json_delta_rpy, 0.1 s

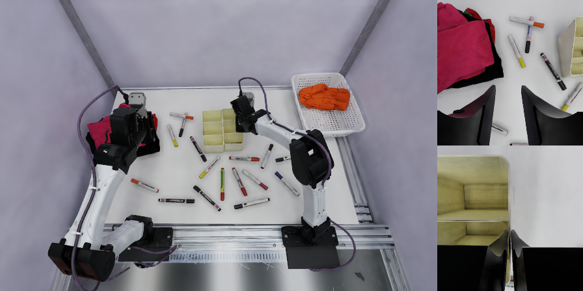R 450 -77 91, 65 2 -76, 3 -100 0, 2. L 314 275 284, 86 0 -51, 0 -100 -1, 32. Camera -160 16 970, 51 1 -86, 0 -100 -2

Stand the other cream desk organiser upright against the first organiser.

{"right": {"position": {"x": 0.0, "y": -0.5, "z": 0.5}, "grip": 0.00}}
